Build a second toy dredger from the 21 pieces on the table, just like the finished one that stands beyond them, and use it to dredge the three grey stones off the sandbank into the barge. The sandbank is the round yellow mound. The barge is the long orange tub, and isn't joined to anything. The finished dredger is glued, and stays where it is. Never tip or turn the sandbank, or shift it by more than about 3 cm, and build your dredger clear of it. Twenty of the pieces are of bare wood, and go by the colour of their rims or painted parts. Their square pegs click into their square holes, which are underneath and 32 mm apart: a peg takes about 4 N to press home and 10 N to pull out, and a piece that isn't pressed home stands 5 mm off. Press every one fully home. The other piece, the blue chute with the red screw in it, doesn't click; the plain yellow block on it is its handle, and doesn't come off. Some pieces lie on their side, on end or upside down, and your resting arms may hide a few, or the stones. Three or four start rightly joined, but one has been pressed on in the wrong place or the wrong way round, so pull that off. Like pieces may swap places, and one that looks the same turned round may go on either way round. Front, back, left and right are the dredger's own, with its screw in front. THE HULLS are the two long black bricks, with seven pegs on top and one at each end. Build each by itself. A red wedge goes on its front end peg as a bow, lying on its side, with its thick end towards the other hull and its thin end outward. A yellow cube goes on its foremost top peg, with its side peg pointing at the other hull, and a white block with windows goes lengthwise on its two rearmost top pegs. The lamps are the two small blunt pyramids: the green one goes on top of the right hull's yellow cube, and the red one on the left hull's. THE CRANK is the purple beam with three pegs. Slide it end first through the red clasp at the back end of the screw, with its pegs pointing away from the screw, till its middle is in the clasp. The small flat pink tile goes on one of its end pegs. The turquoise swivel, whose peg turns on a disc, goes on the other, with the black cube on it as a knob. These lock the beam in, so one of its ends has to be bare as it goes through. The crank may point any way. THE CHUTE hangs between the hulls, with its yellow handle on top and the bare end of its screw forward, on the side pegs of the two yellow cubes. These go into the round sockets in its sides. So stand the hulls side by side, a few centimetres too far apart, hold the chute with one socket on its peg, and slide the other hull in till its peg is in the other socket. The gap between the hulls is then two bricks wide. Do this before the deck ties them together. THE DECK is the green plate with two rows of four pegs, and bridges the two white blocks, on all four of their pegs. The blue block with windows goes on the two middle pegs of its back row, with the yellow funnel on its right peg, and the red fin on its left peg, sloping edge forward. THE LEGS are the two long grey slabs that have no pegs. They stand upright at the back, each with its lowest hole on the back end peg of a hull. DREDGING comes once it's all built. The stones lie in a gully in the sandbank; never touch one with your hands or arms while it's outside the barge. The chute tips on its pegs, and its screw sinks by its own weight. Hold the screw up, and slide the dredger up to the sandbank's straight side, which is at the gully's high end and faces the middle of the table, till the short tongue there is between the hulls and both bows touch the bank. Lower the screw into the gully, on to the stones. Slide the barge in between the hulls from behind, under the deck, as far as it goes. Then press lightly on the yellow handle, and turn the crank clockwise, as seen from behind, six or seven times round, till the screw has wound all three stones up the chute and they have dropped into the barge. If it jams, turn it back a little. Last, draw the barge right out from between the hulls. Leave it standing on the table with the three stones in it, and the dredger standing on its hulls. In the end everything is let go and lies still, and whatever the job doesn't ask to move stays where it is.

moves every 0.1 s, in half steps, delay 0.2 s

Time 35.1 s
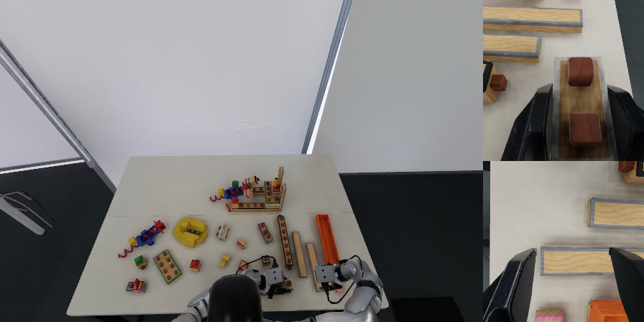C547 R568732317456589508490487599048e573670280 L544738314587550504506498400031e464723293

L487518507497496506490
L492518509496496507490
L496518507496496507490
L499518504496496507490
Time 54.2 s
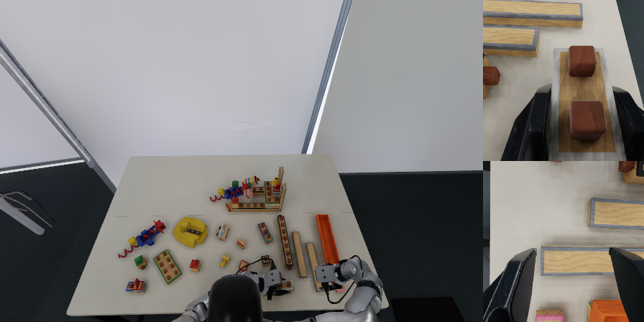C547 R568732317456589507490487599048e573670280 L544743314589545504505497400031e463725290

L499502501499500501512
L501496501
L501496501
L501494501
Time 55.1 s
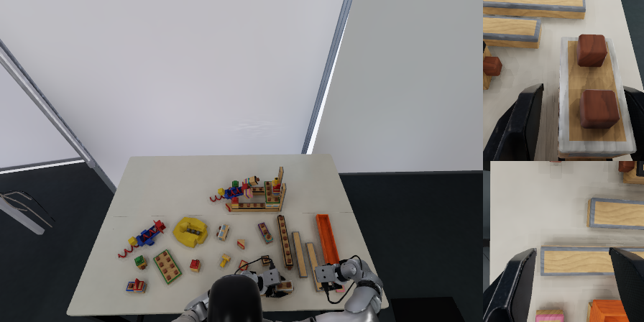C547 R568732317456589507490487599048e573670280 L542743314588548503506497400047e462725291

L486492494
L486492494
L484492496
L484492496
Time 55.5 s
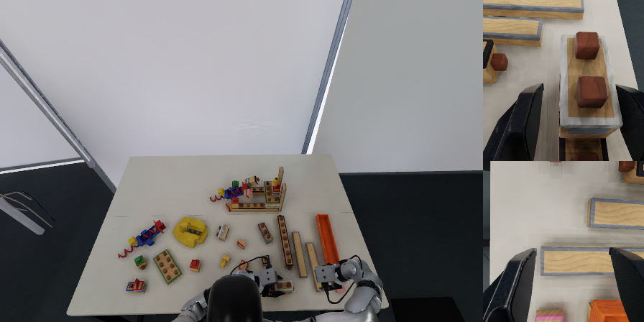C547 R568732317456589507490487599048e573670280 L539741314588548503505497400047e459725291

L484492496
L486492497
L491496497
L496500499
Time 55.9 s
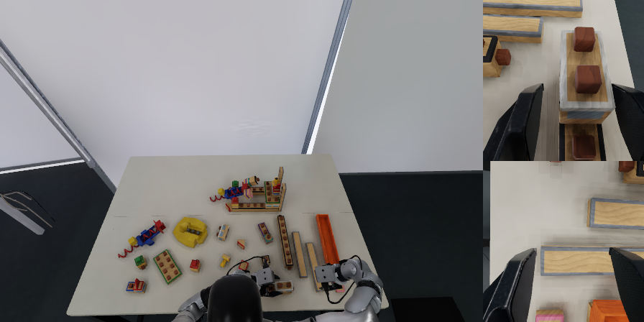C547 R568732317456589507490487599048e573670280 L536740314588547503505497400047e457725290

L497500497
hold
hold
hold
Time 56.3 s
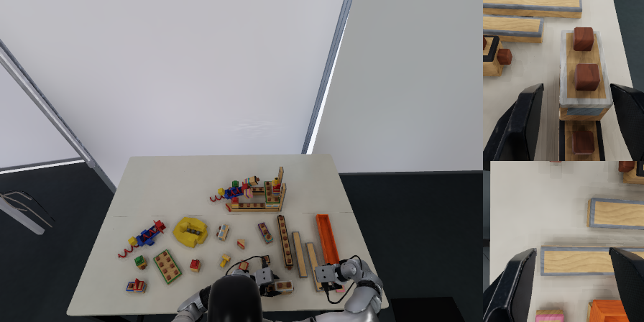C547 R568732317456589507490487599048e573670280 L536739314588547503505497400047e456725290

hold
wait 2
L494474500517506500500
L489450503534512503500
L477412506554518505494
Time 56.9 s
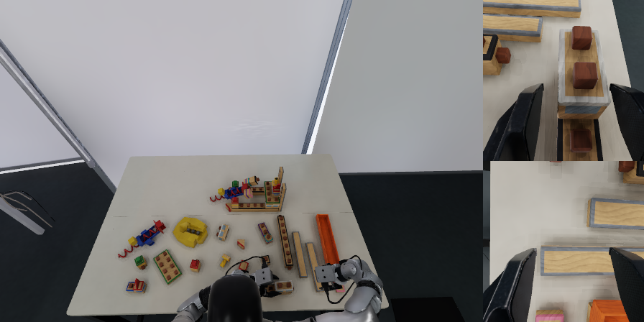C547 R568732317456589507490487599048e573670280 L535739313588547503505497400047e456724291

L469392506564522507494
L458396512571524511500
L452406520574522514500
L449438526575520518500
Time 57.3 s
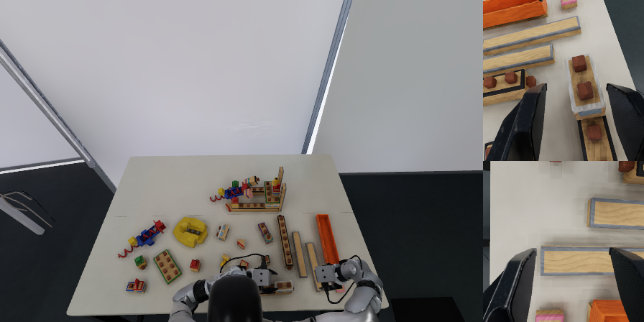C547 R568732317456589507490487599048e573670280 L531724314587549506491528404042e451717298

L448462530575520518500
L447492532577522522500
L447506532577524525500
L445522530575526529500
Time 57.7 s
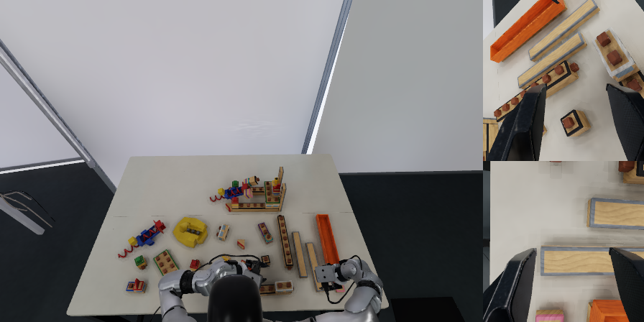C547 R568732317456589507490487599048e573670280 L521715318583554517474563427042e441705304

L441532529574528533500
L435542529572528538500
L431546530570528543500
L427552526564530549500
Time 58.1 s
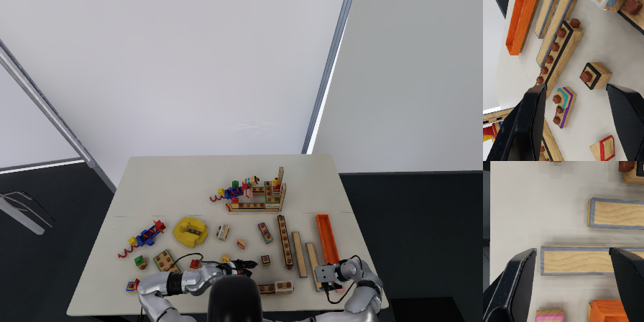C547 R568732317456589507490487599048e573670280 L510720321576559529452580464042e429697299

L422554525560530553500
L420552522558532558500
L420550522556532560500
L420550522551530562500
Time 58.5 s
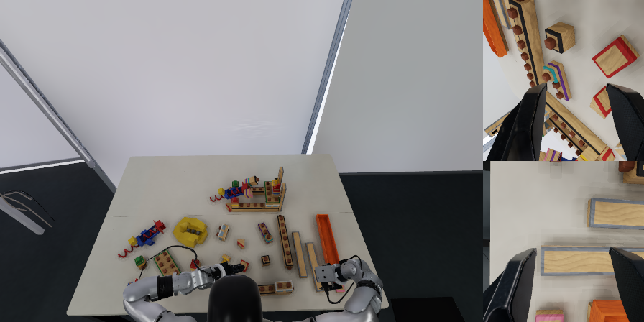C547 R568732317456589507490487599048e573670280 L497729324564567538427568504042e423691293

L421550523550528563500
L432544523543524559500
L439540522539520555500
L455532523530514546500
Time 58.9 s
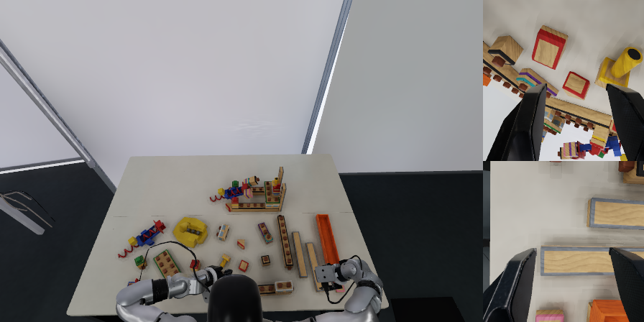C547 R568732317456589507490487599048e573670280 L484738325548574548413534535042e421688290

L469526523526512539500
L482516519517506525500
L485506516511502514500
L486500514506498506500
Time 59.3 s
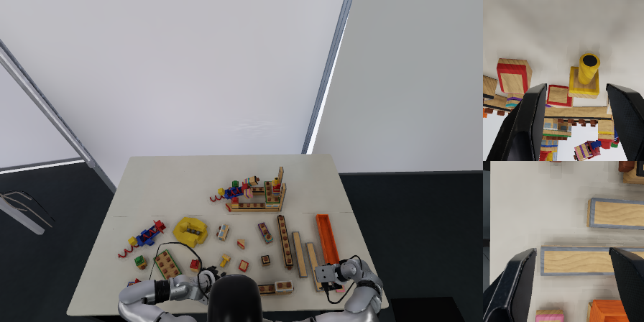C547 R568732317456589507490487599048e573670280 L479744327535576555412506548042e421690290

L489500511
L490500513
L490500513504498504500
L490500510
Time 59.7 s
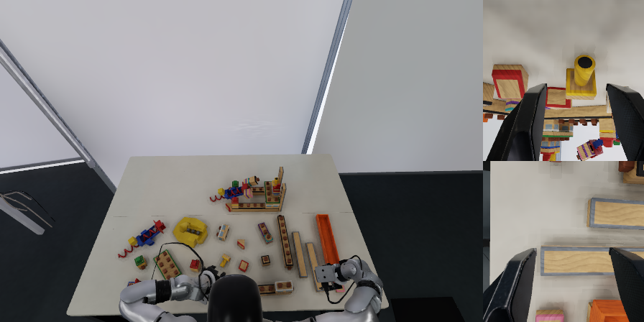C547 R568732317456589507490487599048e573670280 L478745327533576556413502549042e422690291

L496498507
L497498503
hold
hold
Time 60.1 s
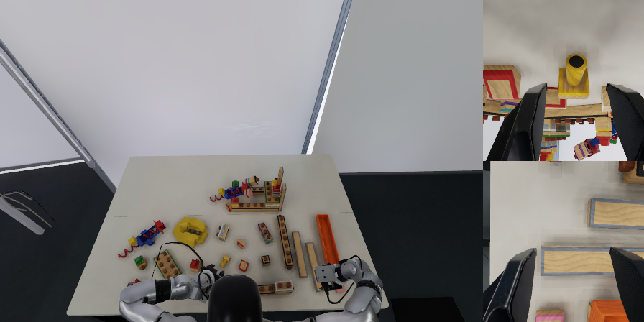C547 R568732317456589507490487599048e573670280 L477745329531575558412500548042e422690291

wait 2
L509514514
L517526528
L517536537501500499500
L513538532
L507530527
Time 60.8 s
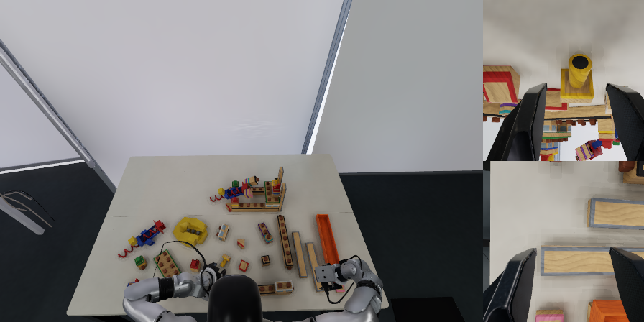C547 R568732317456589507490487599048e573670280 L479747332532575558413500548042e424693293

L507524521
L504514513
L503508506
L501502501500500500465
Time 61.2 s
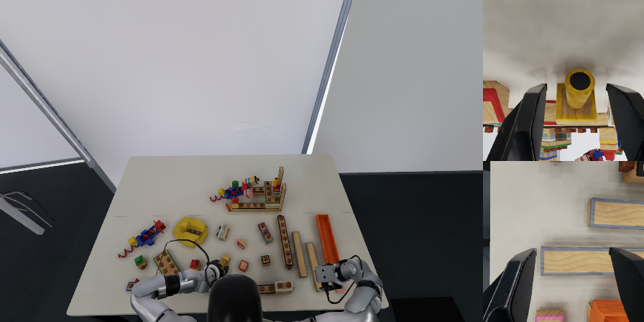C547 R568732317456589507490487599048e573670280 L480752336532575558412500548042e426696296

L503502500500500500465
L503502500500500500479
L503500500499500499490
L501500499499500499490
